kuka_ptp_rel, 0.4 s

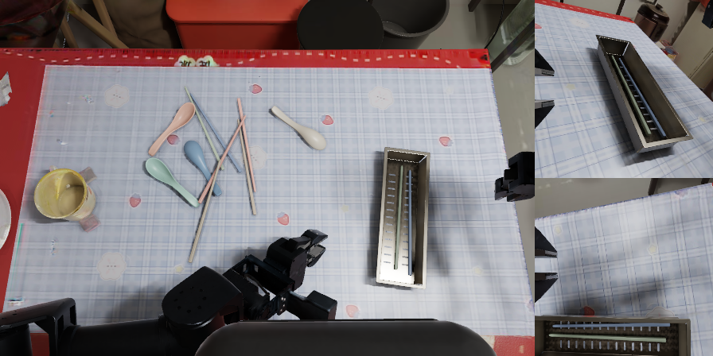R joints -66 -74 86 -94 39 -56 53, 354 -391 179, 0 0 -100, 14 99 0, 15. L joints -14 36 -81 -119 -34 39 -9, 274 -61 93, 50 -64 -58, -71 7 -70, 24. Camera 156 33 908, 29 0 -96, 1 -100 0

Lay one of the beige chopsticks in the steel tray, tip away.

R: GRIP(16.0)
L: PTP_REL {A1 18.65, A2 5.64, A3 23.45, A4 -6.40, A5 24.22, A6 -0.74, A7 9.91}
L: GRIP(24.5)
